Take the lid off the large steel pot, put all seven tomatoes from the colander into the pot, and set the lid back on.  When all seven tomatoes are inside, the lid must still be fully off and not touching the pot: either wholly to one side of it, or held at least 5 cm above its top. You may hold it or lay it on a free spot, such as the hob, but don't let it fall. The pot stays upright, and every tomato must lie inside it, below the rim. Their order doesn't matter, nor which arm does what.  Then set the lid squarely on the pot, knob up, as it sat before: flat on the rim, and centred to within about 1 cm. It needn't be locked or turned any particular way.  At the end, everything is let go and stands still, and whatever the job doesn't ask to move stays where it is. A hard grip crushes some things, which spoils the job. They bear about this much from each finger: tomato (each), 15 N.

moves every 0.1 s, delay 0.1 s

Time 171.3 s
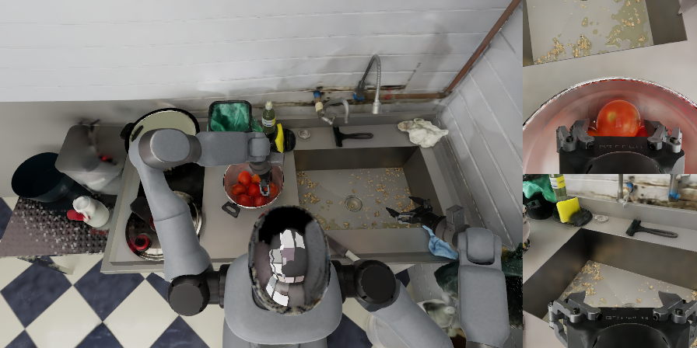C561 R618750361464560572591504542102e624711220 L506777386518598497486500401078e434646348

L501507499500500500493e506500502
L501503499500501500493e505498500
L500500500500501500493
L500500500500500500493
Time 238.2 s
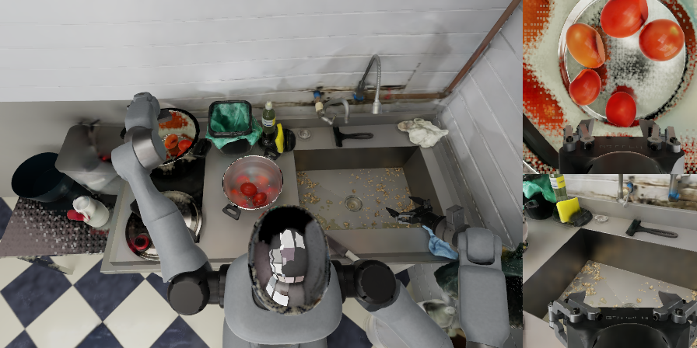C561 R618750361464560572591504542102e624711220 L379765427474597504552517416066e422652347

L534461489501518498500
L538466486501517499500
L544471484500517499505
L547472484500518499505
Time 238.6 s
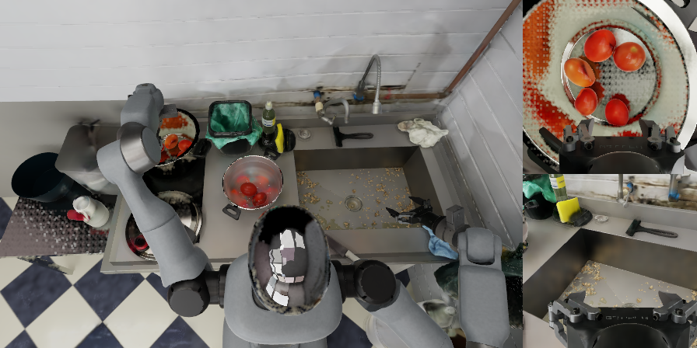C561 R618750361464560572591504542102e624711220 L392748424477597512529519406067e425635336

L547473484501518499500
L547473484501517498500
L546473484500517498500e499481469
L545473484501517499500e497484470
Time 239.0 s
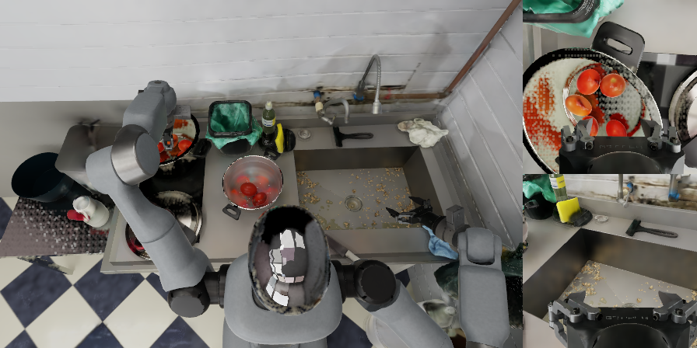C561 R618750361464560572591504542102e624711220 L410735419483597519505520402071e429624323

L547472485501517498500
L547472485501517499500
L546471486501517499505
L545472485501517499505e493493476
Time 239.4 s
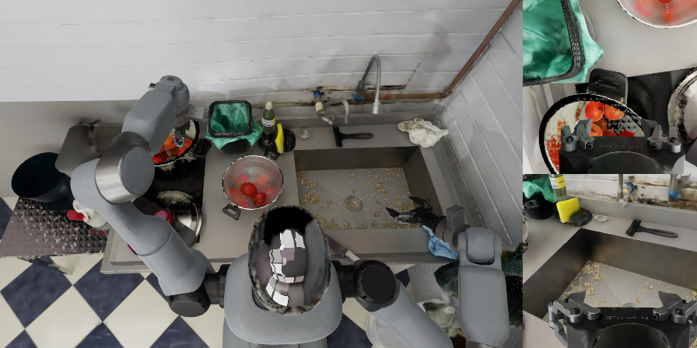C561 R618750361464560572591504542102e624711220 L429723414490596525481523404071e429618311

L544472486501517499500e490496479
L547472485501517498500
L546471486501517499500
L544471486501517500500
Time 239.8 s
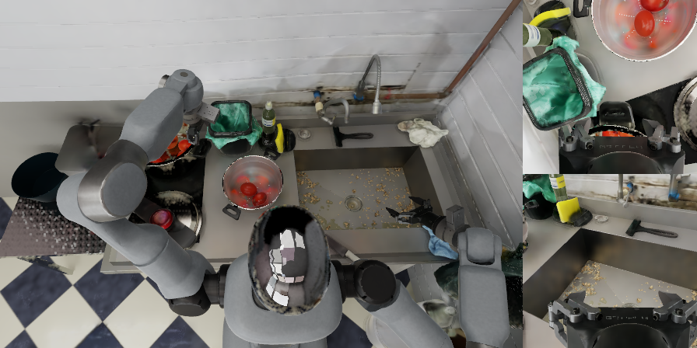C561 R618750361464560572591504542102e624711220 L448711408498596528459524412075e428615303

L544471487502517499500e494499489
L545470487502517499500e492501492
L540474488501515499500
L534477491501513499500
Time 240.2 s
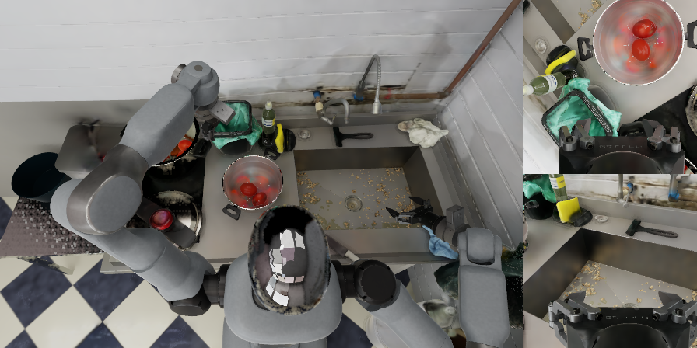C561 R618750361464560572591504542102e624711220 L466699403506595529439526425075e427614298

L518488495501507499500
L506496499
hold
hold
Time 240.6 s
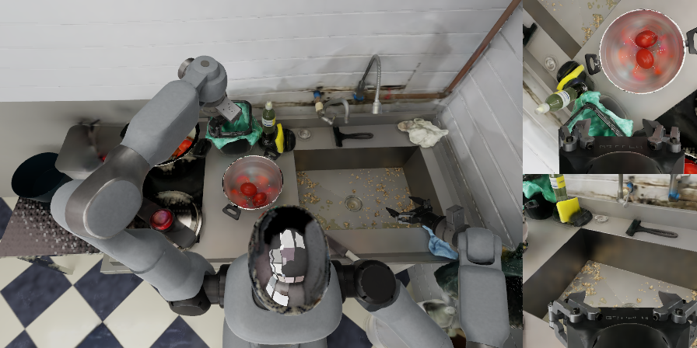C561 R618750361464560572591504542102e624711220 L472694401509595530433528431075e428614298

hold
L504512500498499499500e502501507
L514540503494494497500e506504523
L523577502489488496500e513510544
L526608495485485497500e517517559
L522623484484483499500e519526566
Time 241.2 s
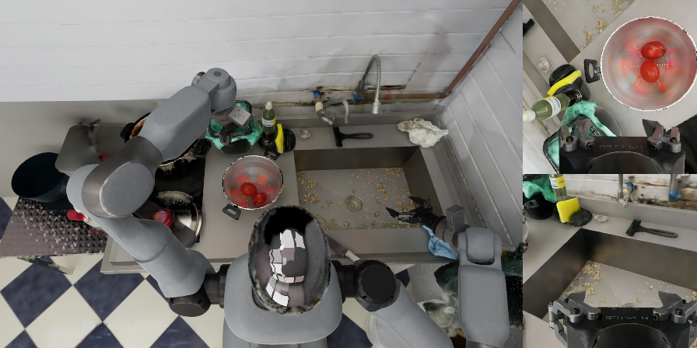C561 R618750361464560572591504542102e624711220 L479715403511597522444524421075e431617310

L513624471484482503500e519532565
L505612461485484506500e518535557
L500588461488489507500e515532544
L497553472493494505500e509521526
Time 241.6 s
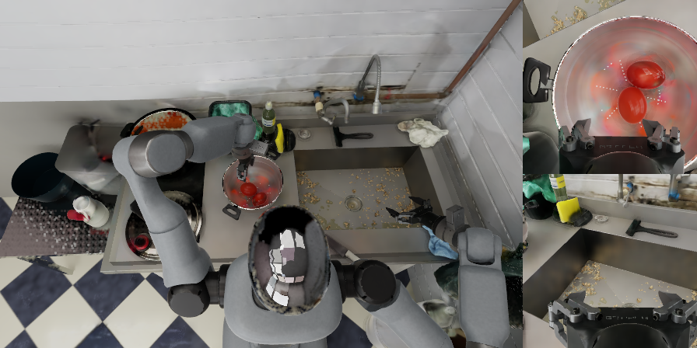C561 R618750361464560572591504542102e624711220 L483762393503600504465505406075e438629333

L499520488498498502500e503508509
L500503498
hold
hold
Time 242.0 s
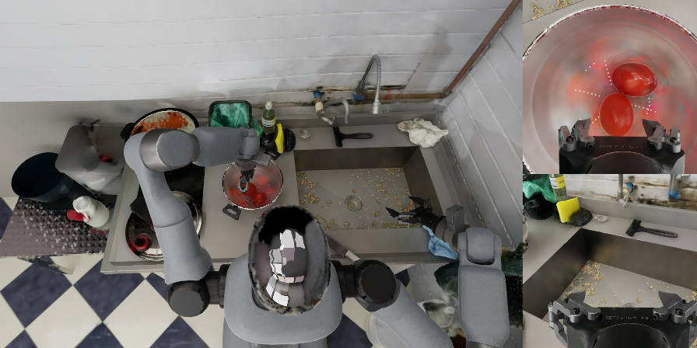C561 R618750361464560572591504542102e624711220 L483771388500600500469500405075e439634339

hold
L500504499
L499509499
L499512498e486514510
L499512499e483516511
L501512498
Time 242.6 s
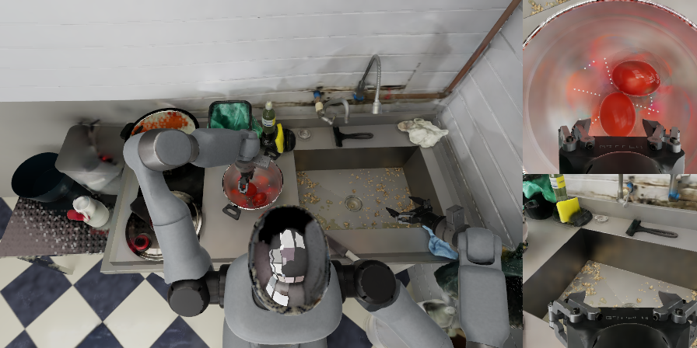C561 R618750361464560572591504542102e624711220 L482775388499600501469500405075e437636342

L501511499
L500511500
L499511500e494511507
L499511500499500500495e493512508
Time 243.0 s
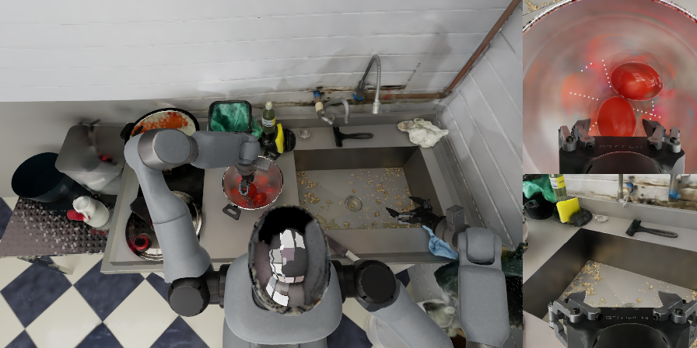C561 R618750361464560572591504542102e624711220 L483779387500600500468500405075e435640344

L501511500499499499495
L500506501500499500493
L500502500500500500493
L500500500500500500493
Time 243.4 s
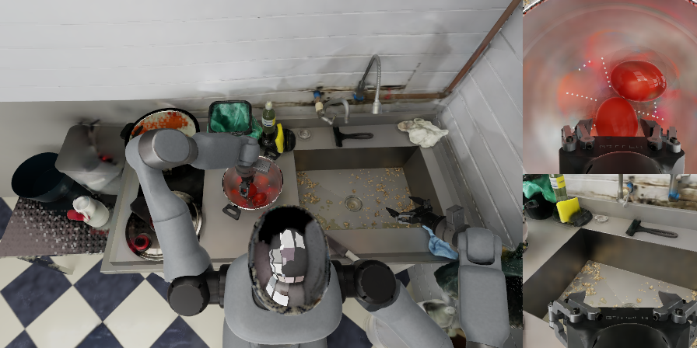C561 R618750361464560572591504542102e624711220 L483783387500600500469500405069e434643347

L500500500500500500493
L500500500500500500493
L500500501500500500493
L500500500500500500493
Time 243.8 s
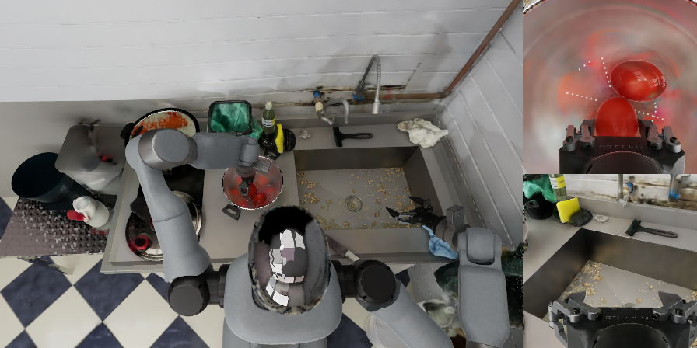C561 R618750361464560572591504542102e624711220 L483783387500600500469500405059e434643347

L500500500500500500493
L500500500500500500493
L500500500500500500493
L500500500500500500495
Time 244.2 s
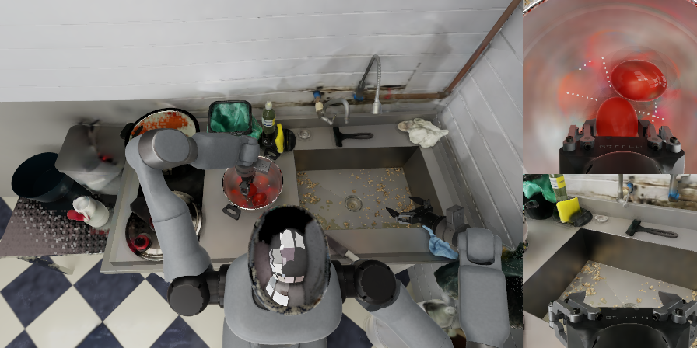C561 R618750361464560572591504542102e624711220 L483783388500600500469500405054e434643346

L500500500500500500506
L499486501
L498472501
L497455504502500500500
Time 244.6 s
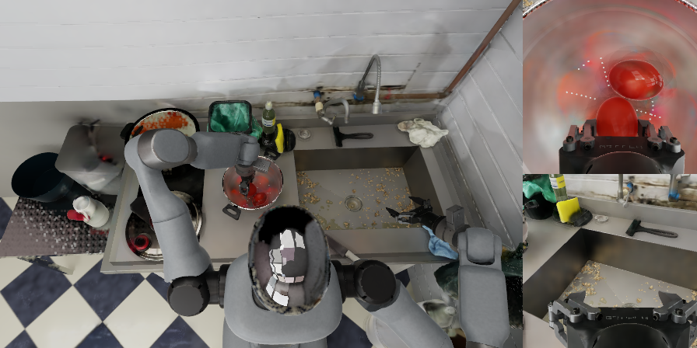C561 R618750361464560572591504542102e624711220 L482779387499600499469499405054e434641345

L497447503502499500500
L492446508504499501500
L484449513505499502500
L473455519505499503500
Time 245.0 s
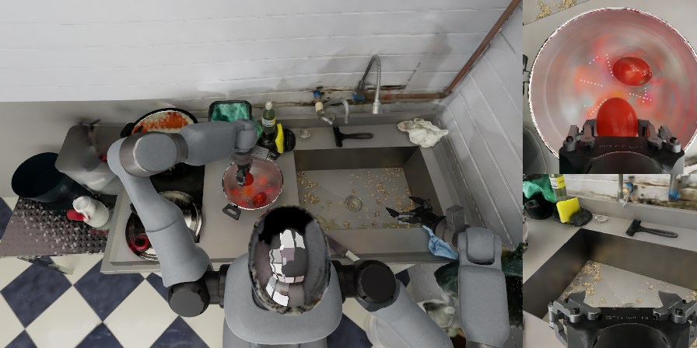C561 R618750361464560572591504542102e624711220 L479759389498600503469502405054e431631334

L466461524505498503500
L462466526505498503500
L461467527505498502500
L460467527505498502500e484498487
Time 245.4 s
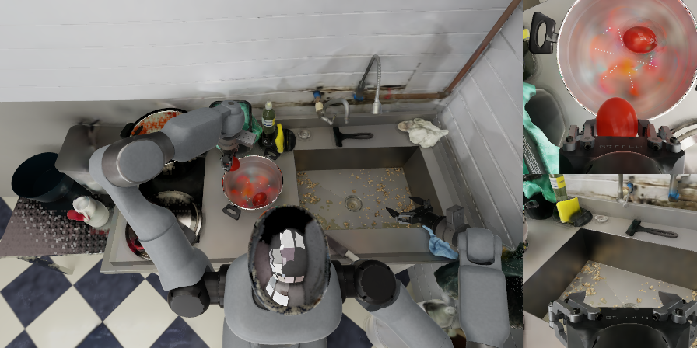C561 R618750361464560572591504542102e624711220 L465743398493599509470506405054e427626325

L460467528505498502500
L461467527505498502500
L460467528505498503500
L460467528505498502500
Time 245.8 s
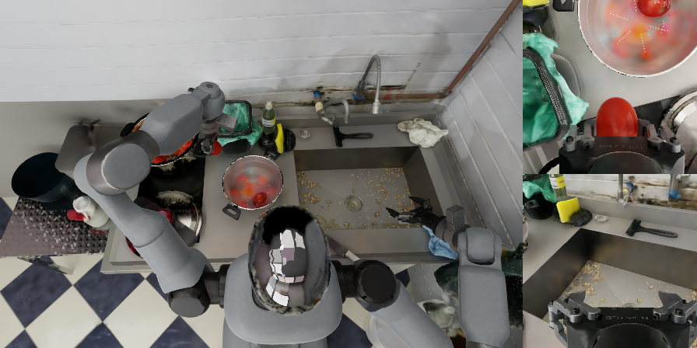C561 R618750361464560572591504542102e624711220 L449731408489598515471511405054e422625321

L459467527505498502500
L458466527505497502500
L460466527505498502500e503498498
L459466528505498503500e505498500
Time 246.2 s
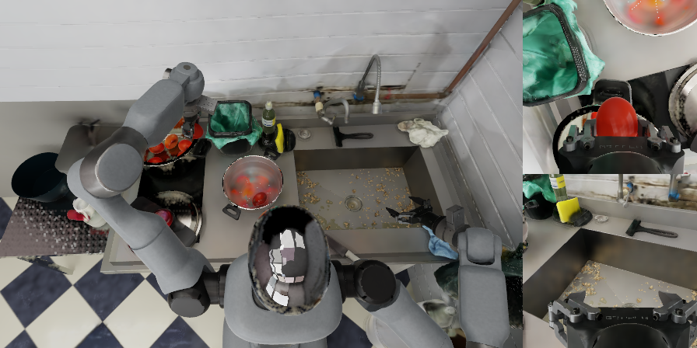C561 R618750361464560572591504542102e624711220 L432718419485597520472516405054e420625319

L458465527505497503500
L459466528505498503500
L458467527505498503500
L463471524505498502500
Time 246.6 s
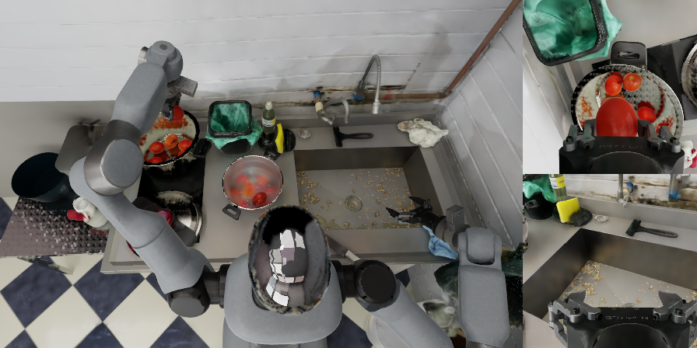C561 R618750361464560572591504542102e624711220 L416705429480595526473520406054e421626321

L467474521504498501500e507502508
L481486511e508499505
L491493504
hold
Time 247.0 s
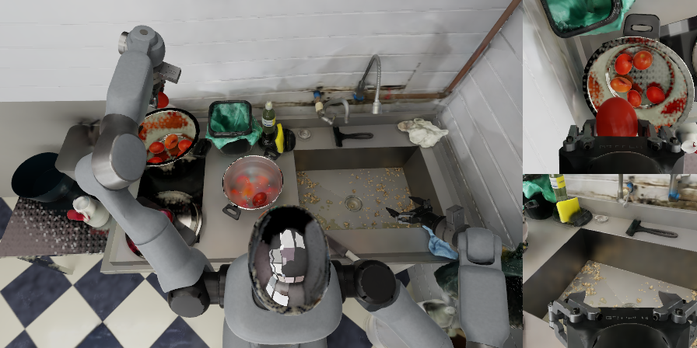C561 R618750361464560572591504542102e624711220 L406698435478593529474523406054e422627324

hold
L495509504500501501500e498503503
L484538513500504504500e491513512
L472578519498508506500e480527523
L470613515494512506500e473540530
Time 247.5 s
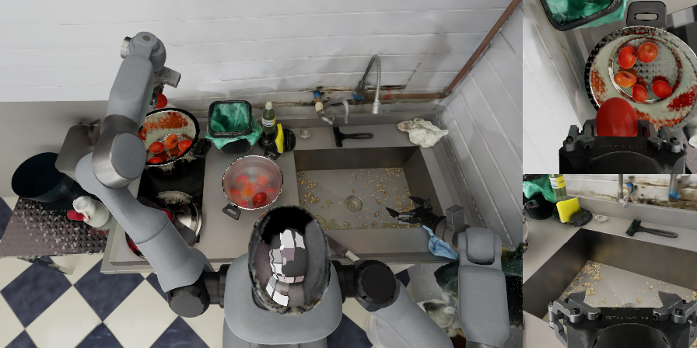C561 R618750361464560572591504542102e624711220 L401707440475591532469524408054e420631327

L475629507493516505500e470548530
L486631497493519502500e470549524
L496621486493518500500e473546518
L503596480495515498500e479537511
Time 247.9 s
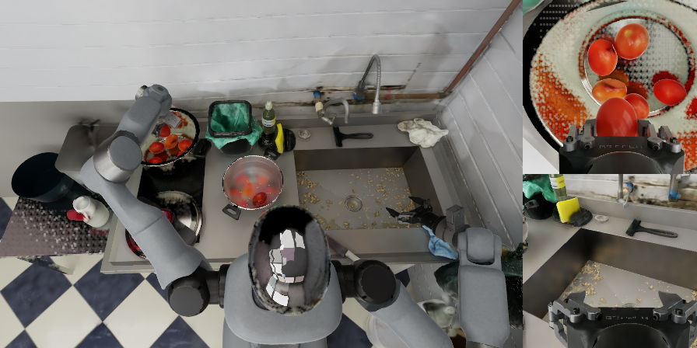C561 R618750361464560572591504542102e624711220 L391757443476592530446513417054e409648337

L506558484497510498500e487523504
L502522492498503499500e495509501
L503503500
L501498503
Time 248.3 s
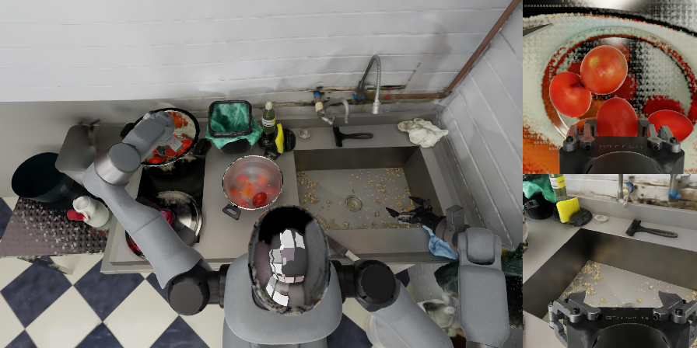C561 R618750361464560572591504542102e624711220 L392778438481594529437511423054e404658340

hold
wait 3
L500505501
L499510501
L498512502
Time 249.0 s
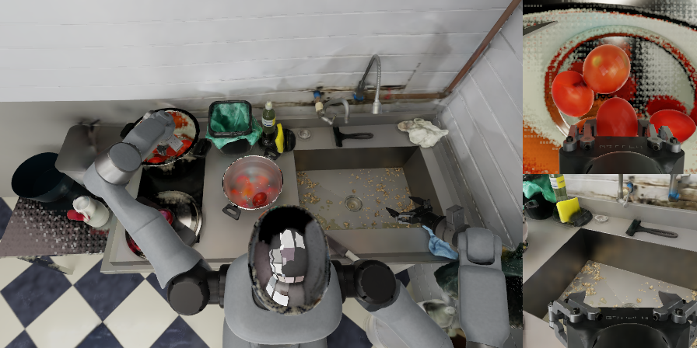C561 R618750361464560572591504542102e624711220 L392779438481594529437511423054e404658340

L498511503
L499507503501500500514
L499503502501500500513
L500486498500500500509
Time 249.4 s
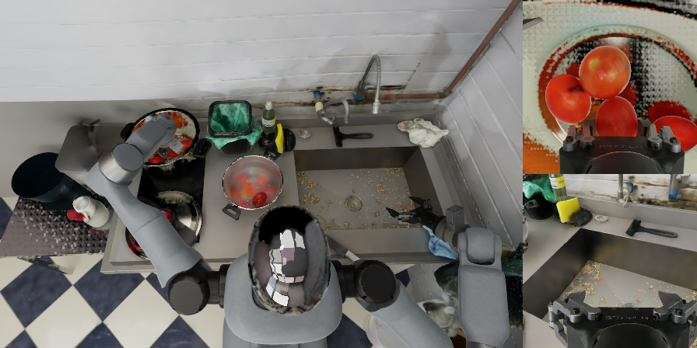C561 R618750361464560572591504542102e624711220 L392783439482594529437512423061e404660341

L502471494
L505454492501497498500
L507449487501494496500
L511448483501490494500
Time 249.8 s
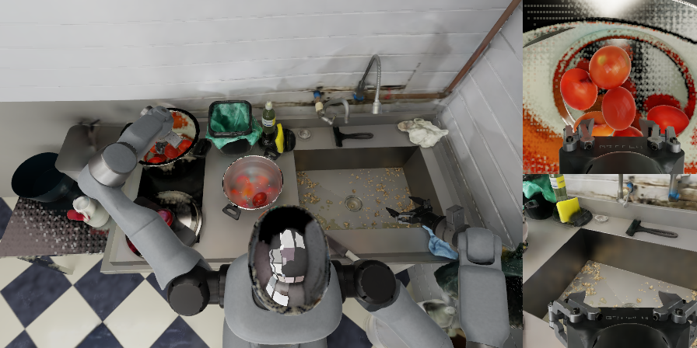C561 R618750361464560572591504542102e624711220 L394769437482594529440513421066e403653336

L516451479500488493500
L524456474500488492500
L528460470501487492500
L532467465501488492500
